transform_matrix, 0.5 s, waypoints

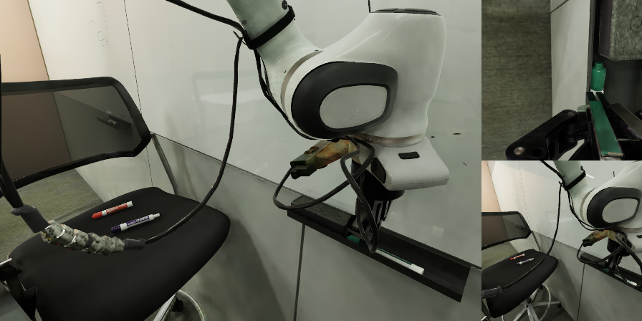R 590 -341 16, 19 -3 -98, 96 -19 19, 6. Camera 168 -373 310, 75 54 -37, 58 -81 -1
matrix: 0.188 0.964 0.190 0.590 0.982 -0.186 -0.026 -0.341 0.010 0.192 -0.981 0.016; gripper: 0.006

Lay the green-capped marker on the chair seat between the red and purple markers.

matrix: 0.187 0.962 0.201 0.608 0.982 -0.184 -0.034 -0.370 0.005 0.204 -0.979 0.002; gripper: 0.007
